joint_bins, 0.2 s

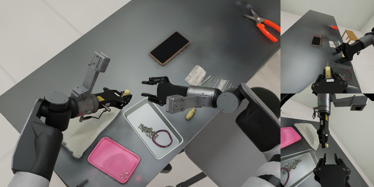R joints -27 32 27 -132 -4 13 44, 419 -249 141, 85 42 -33, 53 -58 62, 31. L joints -88 10 97 -66 -79 32 -40, 456 -191 120, -11 -78 -62, -97 -5 23, 20. Camera 127 62 965, 32 -31 -90, -70 -72 0

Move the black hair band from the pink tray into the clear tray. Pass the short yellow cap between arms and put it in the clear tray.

129 150 144 137 139 134 157 110 129 132 133 111 138 122 140 0
